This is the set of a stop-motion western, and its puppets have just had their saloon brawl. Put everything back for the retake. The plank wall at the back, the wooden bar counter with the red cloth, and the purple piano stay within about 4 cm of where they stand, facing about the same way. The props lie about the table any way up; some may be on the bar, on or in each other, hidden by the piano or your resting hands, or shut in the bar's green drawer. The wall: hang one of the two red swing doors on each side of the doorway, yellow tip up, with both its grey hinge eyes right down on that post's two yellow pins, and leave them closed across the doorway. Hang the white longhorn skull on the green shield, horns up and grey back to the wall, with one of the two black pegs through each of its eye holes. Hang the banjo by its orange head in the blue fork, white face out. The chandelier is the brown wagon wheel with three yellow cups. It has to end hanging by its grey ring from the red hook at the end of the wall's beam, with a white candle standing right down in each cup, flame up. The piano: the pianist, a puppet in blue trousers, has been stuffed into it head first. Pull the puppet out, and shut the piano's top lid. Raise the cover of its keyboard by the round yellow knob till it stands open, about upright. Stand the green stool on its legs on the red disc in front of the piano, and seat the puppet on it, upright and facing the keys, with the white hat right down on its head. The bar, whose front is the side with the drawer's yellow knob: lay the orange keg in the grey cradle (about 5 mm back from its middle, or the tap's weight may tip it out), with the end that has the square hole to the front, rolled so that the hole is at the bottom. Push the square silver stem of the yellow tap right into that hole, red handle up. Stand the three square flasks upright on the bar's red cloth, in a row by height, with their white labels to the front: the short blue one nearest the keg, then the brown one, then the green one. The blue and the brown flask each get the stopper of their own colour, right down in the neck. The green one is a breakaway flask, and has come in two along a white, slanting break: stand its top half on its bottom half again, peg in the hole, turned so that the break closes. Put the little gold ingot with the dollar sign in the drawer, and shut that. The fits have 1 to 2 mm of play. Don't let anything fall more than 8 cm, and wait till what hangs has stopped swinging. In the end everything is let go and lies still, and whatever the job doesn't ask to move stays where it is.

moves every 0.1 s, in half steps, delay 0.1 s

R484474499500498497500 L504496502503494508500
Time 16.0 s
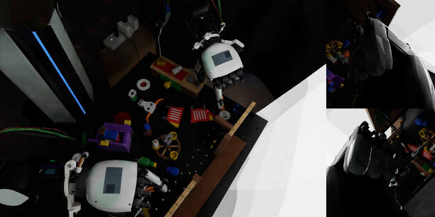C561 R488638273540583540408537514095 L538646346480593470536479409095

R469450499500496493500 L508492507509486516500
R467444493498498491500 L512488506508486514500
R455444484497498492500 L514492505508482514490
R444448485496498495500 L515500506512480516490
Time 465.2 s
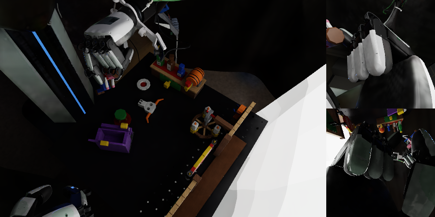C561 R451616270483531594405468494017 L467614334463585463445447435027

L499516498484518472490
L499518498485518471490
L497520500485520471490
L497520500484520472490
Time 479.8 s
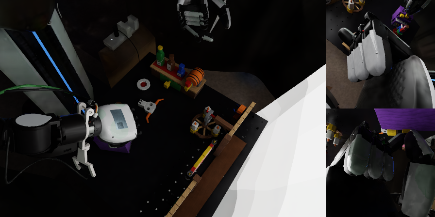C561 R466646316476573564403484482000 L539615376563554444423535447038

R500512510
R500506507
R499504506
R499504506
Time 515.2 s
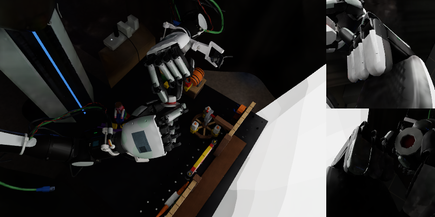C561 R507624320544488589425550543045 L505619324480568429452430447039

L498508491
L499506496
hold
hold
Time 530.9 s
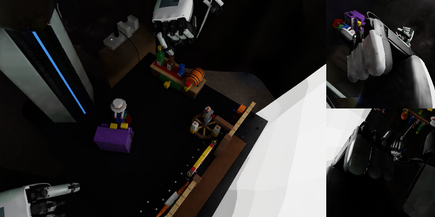C561 R452616270524555580407537502052 L510619368485598491473487405035

L563488553491474502500
L555492549494478502500
L542494539494482502500
L533500530494486502500
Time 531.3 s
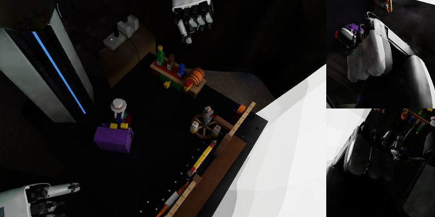C561 R452616270524555580407537502052 L521617376486598485487483402035

L526504525496488501500
L524506522497490500500
L520508520500490500500
L518508517500492500500
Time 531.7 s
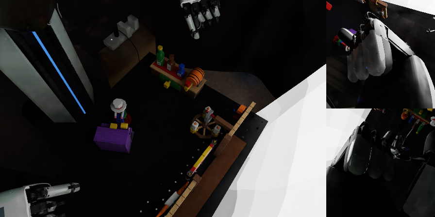C561 R452616270524555580407537502052 L525617380487597481493480402035

L515506514500494500500
L514508515498494501500
L514506515498492501500
L513508518501492502500
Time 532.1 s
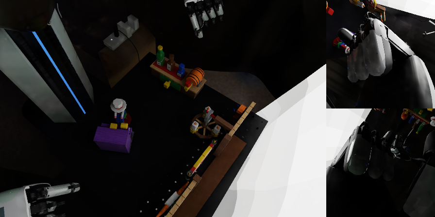C561 R452616270524555580407537502052 L528618381488597479496479402035

L508504511
L505502506
L502502503
L502502503
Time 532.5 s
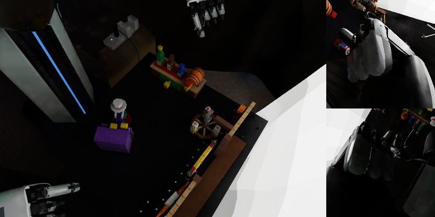C561 R452616270524555580407537502052 L529618382488597479498479402035

L502500503
L502500503
hold
hold
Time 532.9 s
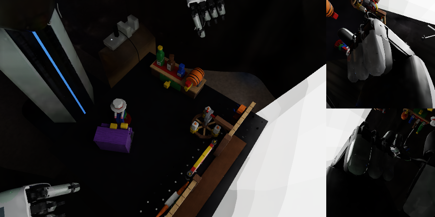C561 R452616270524555580407537502052 L529619383488597480499480402035

hold
hold
hold
hold
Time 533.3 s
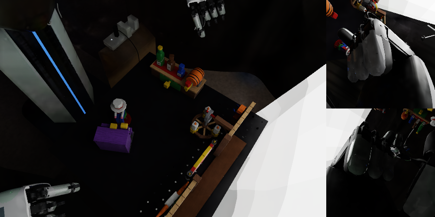C561 R452616270524555580407537502052 L529619383488597480499480402035

hold
hold
hold
hold
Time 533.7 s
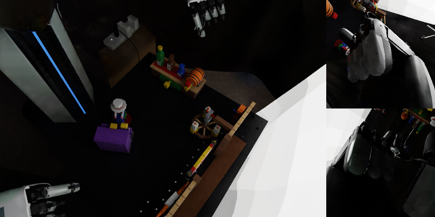C561 R452616270524555580407537502052 L529619383488597480499479402035

hold
hold
hold
hold
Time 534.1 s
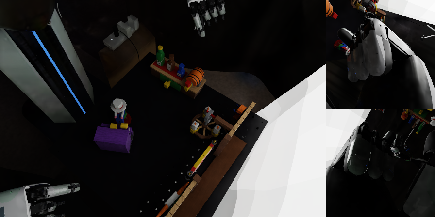C561 R452616270524555580407537502052 L529619383488597480499479402035

done
